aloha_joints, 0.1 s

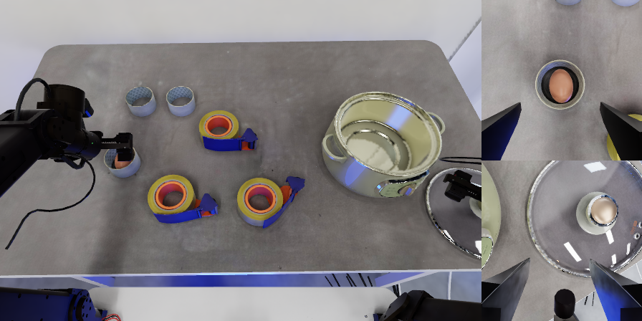R joints -38 79 57 -50 0 -6, 230 -488 107, 23 -19 -95, -54 -84 3, 68. L joints 3 85 61 -41 1 0, 346 315 112, 40 1 -91, 3 -100 0, 89. Camera -8 -4 687, 51 1 -86, 2 -100 0
[0.052, 1.477, 1.066, -0.717, 0.011, -0.001, 0.98, -0.668, 1.375, 0.996, -0.867, -0.006, -0.105, 0.76]

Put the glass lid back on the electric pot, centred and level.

[0.052, 1.477, 1.066, -0.717, 0.011, -0.001, 1.00, -0.739, 1.461, 1.074, -0.832, -0.015, -0.058, 0.77]
